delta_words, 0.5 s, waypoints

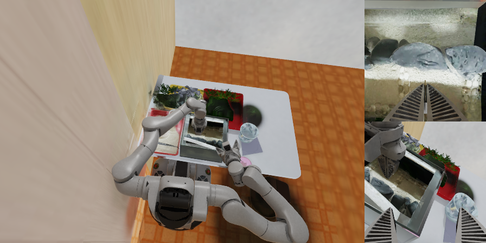R 301 1119 513, 7 66 75, 90 -36 23, 119. L 146 1282 688, 5 100 5, -99 5 12, 1. Camera 1373, 2 85 52, 100 -2 0

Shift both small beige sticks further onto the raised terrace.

L right 1 down 1 near 1 tipaway 0 open 14
